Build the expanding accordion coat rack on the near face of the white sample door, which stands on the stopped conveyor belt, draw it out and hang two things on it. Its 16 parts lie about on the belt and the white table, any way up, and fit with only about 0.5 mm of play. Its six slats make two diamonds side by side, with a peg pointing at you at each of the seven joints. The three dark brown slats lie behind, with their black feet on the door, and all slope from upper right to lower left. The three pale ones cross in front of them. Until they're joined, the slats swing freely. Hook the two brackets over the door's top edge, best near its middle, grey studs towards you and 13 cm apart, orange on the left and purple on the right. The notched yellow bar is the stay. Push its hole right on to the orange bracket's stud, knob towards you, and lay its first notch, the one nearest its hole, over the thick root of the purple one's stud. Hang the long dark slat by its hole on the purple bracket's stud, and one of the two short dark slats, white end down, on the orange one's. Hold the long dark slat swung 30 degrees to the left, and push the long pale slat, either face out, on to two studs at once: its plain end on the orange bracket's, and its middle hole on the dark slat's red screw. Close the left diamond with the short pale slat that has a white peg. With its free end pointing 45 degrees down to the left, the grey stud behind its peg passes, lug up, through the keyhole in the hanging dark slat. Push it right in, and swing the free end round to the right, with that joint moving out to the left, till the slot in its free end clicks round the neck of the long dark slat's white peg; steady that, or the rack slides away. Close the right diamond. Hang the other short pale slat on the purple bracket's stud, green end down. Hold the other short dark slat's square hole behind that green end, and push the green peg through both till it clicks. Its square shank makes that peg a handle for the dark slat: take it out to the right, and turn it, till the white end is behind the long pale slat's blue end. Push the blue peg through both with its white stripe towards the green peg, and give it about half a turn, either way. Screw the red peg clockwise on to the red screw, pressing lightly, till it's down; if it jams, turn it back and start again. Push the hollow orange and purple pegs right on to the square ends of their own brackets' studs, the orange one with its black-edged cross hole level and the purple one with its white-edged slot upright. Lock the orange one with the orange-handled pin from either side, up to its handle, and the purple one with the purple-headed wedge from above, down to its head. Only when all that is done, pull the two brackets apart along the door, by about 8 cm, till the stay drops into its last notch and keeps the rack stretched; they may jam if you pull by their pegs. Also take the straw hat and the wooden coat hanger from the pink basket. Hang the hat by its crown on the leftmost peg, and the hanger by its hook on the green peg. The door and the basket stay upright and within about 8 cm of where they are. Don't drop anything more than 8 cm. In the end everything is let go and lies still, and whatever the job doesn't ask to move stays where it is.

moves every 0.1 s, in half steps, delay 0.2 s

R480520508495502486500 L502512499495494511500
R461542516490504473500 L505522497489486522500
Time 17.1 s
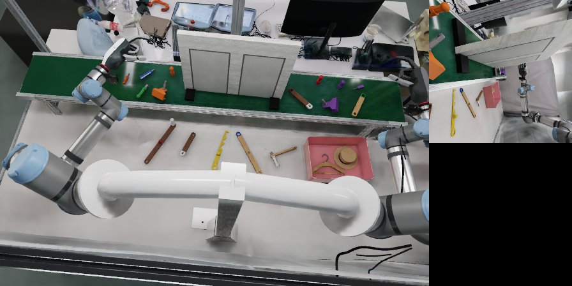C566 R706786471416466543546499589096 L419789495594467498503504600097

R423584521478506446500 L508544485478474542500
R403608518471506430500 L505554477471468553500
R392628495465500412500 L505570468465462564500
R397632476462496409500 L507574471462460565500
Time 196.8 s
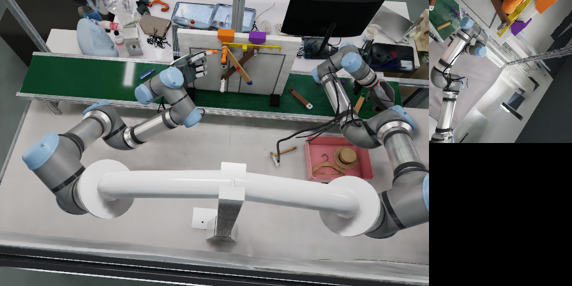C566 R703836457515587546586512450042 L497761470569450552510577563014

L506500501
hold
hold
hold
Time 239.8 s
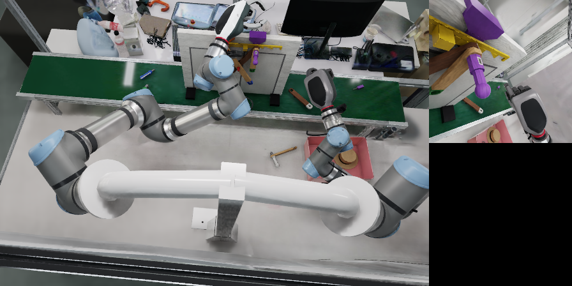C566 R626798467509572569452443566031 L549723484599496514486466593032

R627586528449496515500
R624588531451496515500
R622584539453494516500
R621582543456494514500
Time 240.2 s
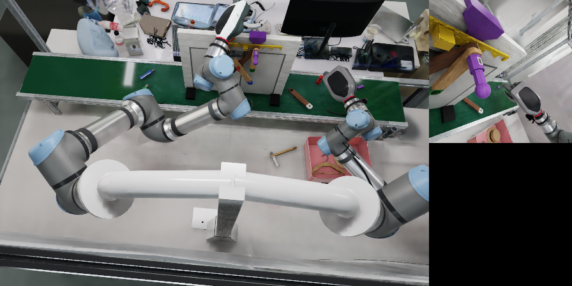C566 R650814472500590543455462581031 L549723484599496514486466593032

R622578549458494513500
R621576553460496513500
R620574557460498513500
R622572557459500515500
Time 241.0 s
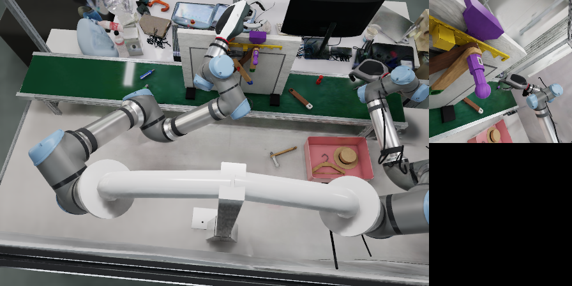C566 R694843489481598490456500590031 L549723484599496514486466593032

R528508504488502506500
R514502503495502503500
R500496502
hold
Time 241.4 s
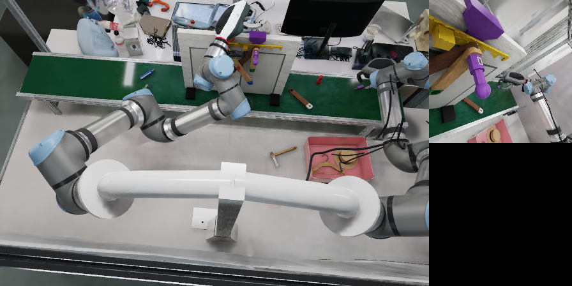C566 R702846491475595479458509590031 L549723484599496514486466593032

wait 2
R499506504
R499514506
R499524506
R495528505
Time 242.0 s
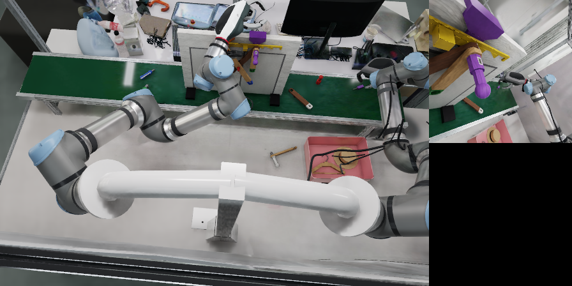C566 R702847491475595480459508591031 L549723484599496514486466593032

R495526503
R496522499
R499514498
R498506500
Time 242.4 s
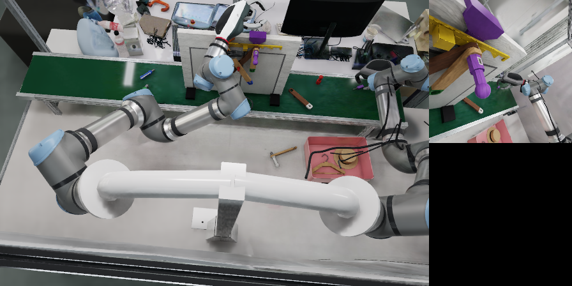C566 R702851492475595480459508591031 L549723484599496514486466593032

R498502500
hold
R498502501500500500486
R498502500500500500486
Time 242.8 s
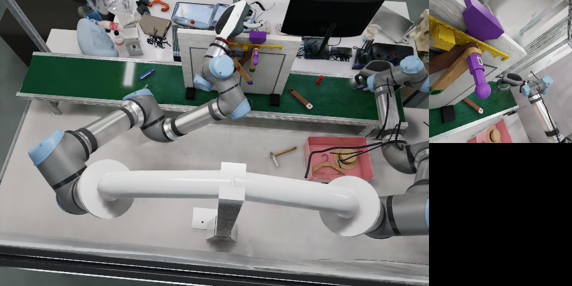C566 R702852491475595480459508591031 L549723484599496514486466593032

R500504500500500500495
R498506501
R500508500
R500508500
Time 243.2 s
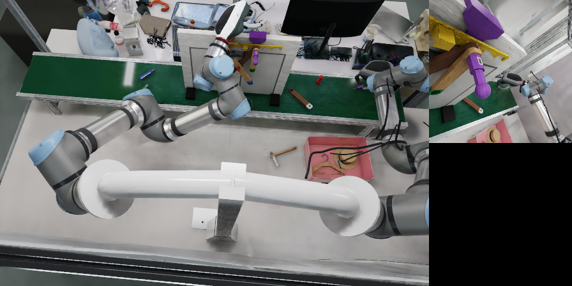C566 R702852492475595480459508591017 L549723484599496514486466593032

R500504500
R500506500
hold
hold
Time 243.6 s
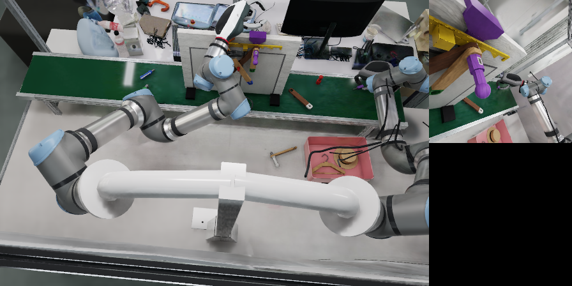C566 R701853492475595480459508591017 L549723484599496514486466593032

hold
hold
R502502499500500500483
R502502499500500500483
R502500499500500500493
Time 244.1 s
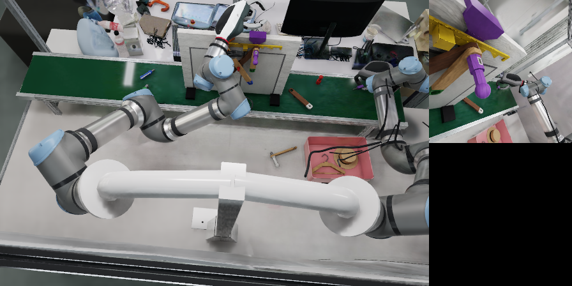C566 R702853492475595480459508591013 L549723484599496514486466593033

R500500498500500500493
R500500500500500500493
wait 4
R500490500
R500480500
R500460500
R499444504
R497444505
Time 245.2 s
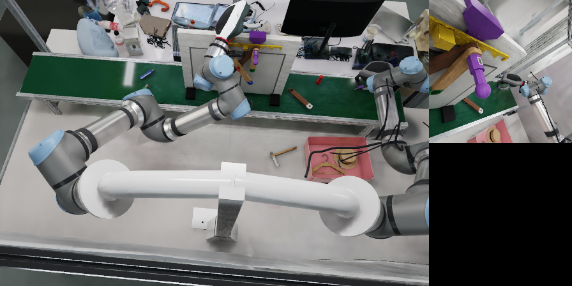C566 R702852491475595480459509591013 L549723484599496514486466593033

R497456505
R497474505
R497484505
R497492505
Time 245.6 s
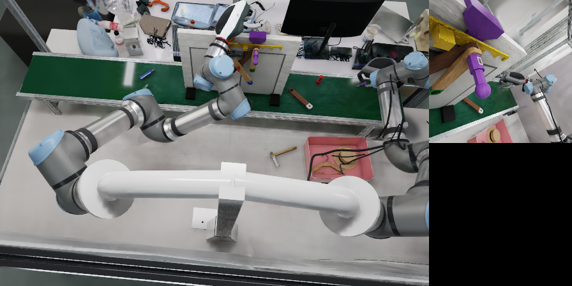C566 R702845491475595480459509591013 L549723484599496514486466593033

R497492505
R499494504
R499496504
hold
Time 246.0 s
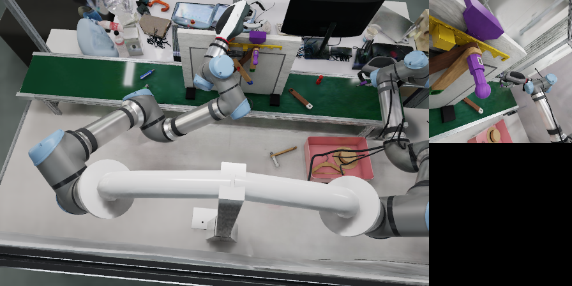C566 R702844491475595480459508591013 L549723484599496514486466593033

hold
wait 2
R496488499 L491498477492504492500
R490474498502498499493 L480498452483508486500
R457446492510490492493 L447496410467516468500
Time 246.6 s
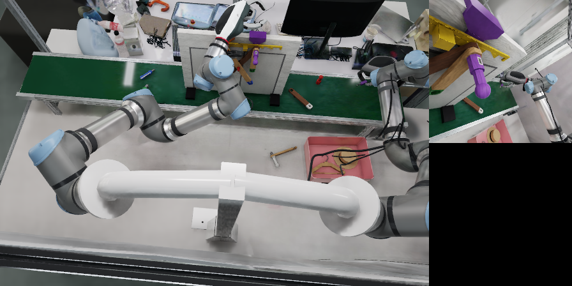C566 R702843492475595480459508591013 L548723483599496513486466593033

R426428485520484486493 L424496388456518459500
R398418472525480481493 L402508376446522448500
R386420467527480480493 L398522382444522450500
R380420462530478478493 L400548384440522449500
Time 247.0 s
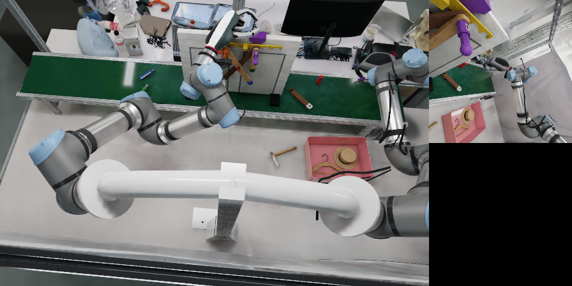C566 R690831490483598488452502588013 L537722465597475507491493599033

R380420460530480476493 L408562386436522450500
R379420455530480476493 L427586399426518450500
R381420456528480476493 L442598413419516450500
R381420456530478478493 L480614444412504455500
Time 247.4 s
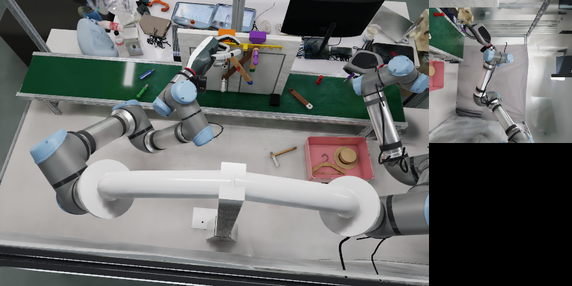C566 R668815483498600506440494580013 L520732444585448510509533594033

R379420457530478476493 L503618468409496458500
R376422461530478478493 L544622506408480464500
R375424463530478476493 L564618523408472464500
R372424468530476478493 L585616538411464467500
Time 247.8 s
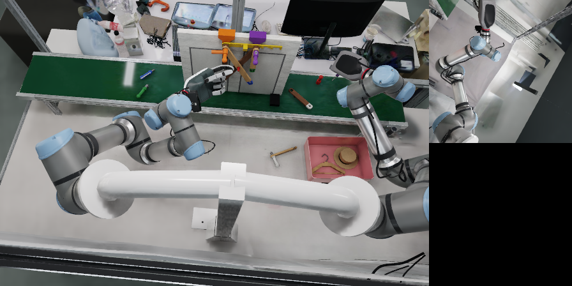C566 R647800476511596526429489569013 L519754437569442543523574563033

R370424469532476479493 L591612542411460467500
R369424473529474480493 L587614539414460465500
R366424475531474481493 L582614536415460462500
R368422477531476481493 L565620530415466458500
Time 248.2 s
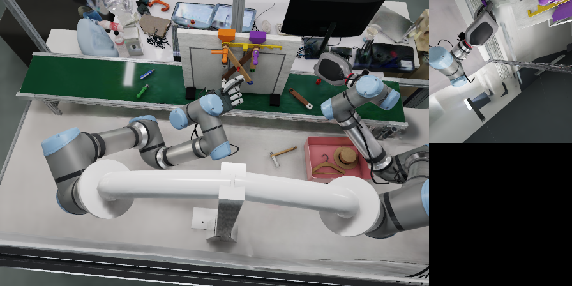C566 R624786470518587546418487556013 L534775445543467584530593521033

R368422477533476483493 L555624529413470457500
R371418480533478483493 L527598527430480465500
R373416481535478483493 L511574525446486475500
R376410485537482484493 L498532516474494488500
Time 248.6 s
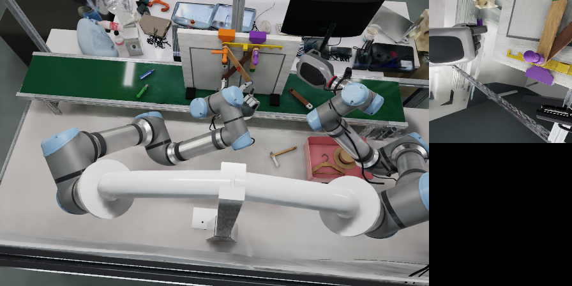C566 R601772467518574565409488540013 L545797450522508597553583481033

R378408488536482486493 L498514510489496495500
R379406492536484486493 L499498504
R378408494537486484493 L499498504
R371418497537488484493
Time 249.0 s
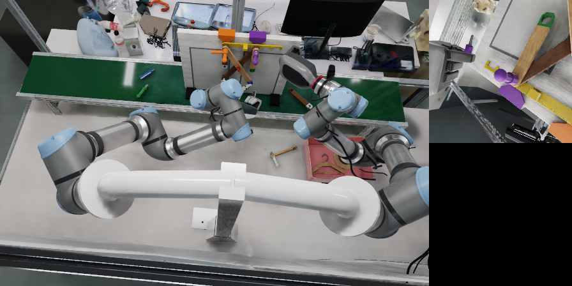C566 R579755465516555582404489527013 L544802451520518596558578474033

R367430498535490482493
R372460503527490482493
R379480507519492482493
R423500515509496490493
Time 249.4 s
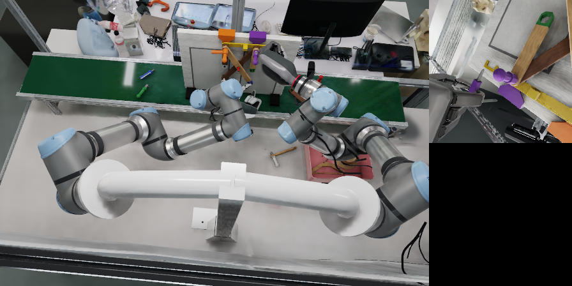C566 R555742465515534593402495518013 L544802452520518596558578474033

R457502517503498495493
R493506513
R495506505
R500500500
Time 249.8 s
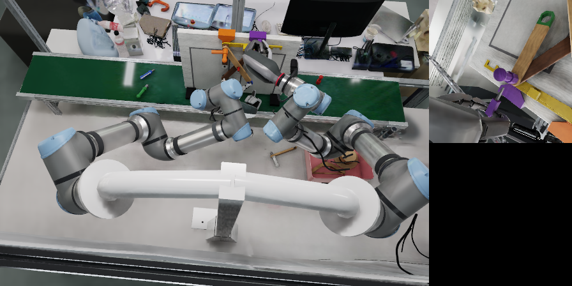C566 R545742467515530594401500516013 L544801452520517596558578474033

hold
R498504500
R498508501500498500493
R498510501
R498514501498496500493
R500508500
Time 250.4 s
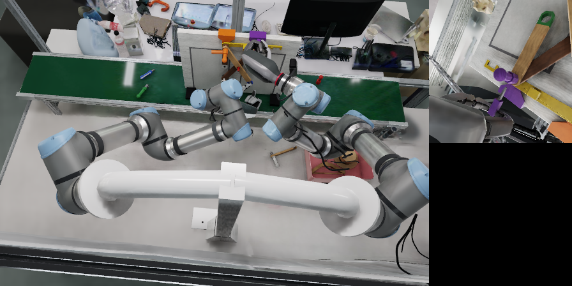C566 R545742468514530594401500515013 L544801452520517596558578474033

R500506500
hold
hold
hold
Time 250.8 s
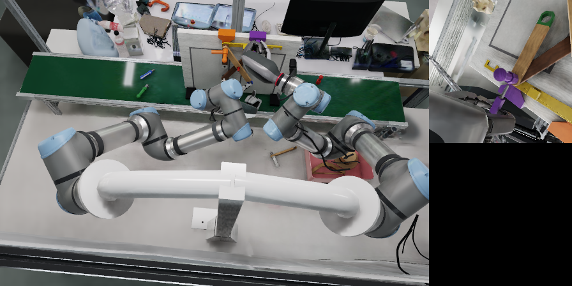C566 R545743468513531594401500514013 L545801452520517596558578474033

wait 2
R502506500
R502510500
R502514500
R498516500
R498514500
R498512500
R499506498
